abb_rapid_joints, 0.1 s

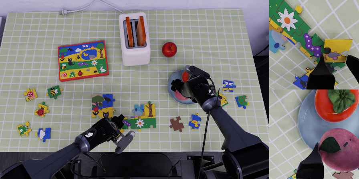R joints 15 100 -63 -9 51 52, 334 -236 64, 13 -9 -99, -53 -85 1, 75. L joints -50 93 -48 2 45 81, 178 90 35, 6 -1 -100, -72 69 -5, 49. Camera 149 -3 848, 25 -1 -97, -2 -100 0
T_ROB_R: MoveAbsJ [14.9,99.8,-63.2,-8.7,51.3,52.4], vmax, fine, tool0;
T_ROB_R: g_MoveTo 74.7;
T_ROB_L: MoveAbsJ [-50.3,93.0,-48.2,1.8,45.2,81.0], vmax, fine, tool0;
T_ROB_L: g_MoveTo 49.2;

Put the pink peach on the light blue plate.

T_ROB_R: g_MoveTo 64.3;
T_ROB_L: MoveAbsJ [-59.5,98.6,-57.0,5.6,48.9,102.3], vmax, fine, tool0;
T_ROB_L: g_MoveTo 42.9;
